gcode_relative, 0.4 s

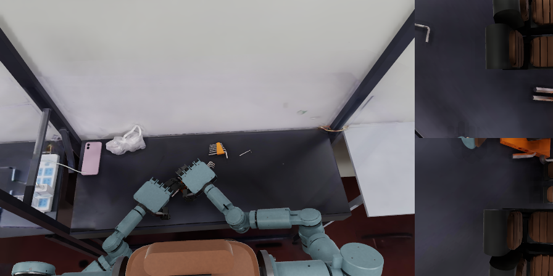R 390 8 27, -15 -15 -98, -97 -19 18, 77, tips -75 -64 115, -95 -153 119, -71 -164 115, -14 -82 62, 6 -92 54. L 324 109 22, -17 3 -98, 95 -26 -18, 118, tips -80 58 118, -106 189 104, -82 202 99, -12 82 61, 8 92 53. Camera -28 -20 1284, 45 -3 -89, -5 -100 1

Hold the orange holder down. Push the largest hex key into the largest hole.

T1 G91 G1 X-2.3 Y1.8 Z0.4 A0.0 B0.0 C0.0 S77.2
T2 G91 G1 X0.0 Y0.0 Z0.0 A0.0 B0.0 C0.0 S116.7
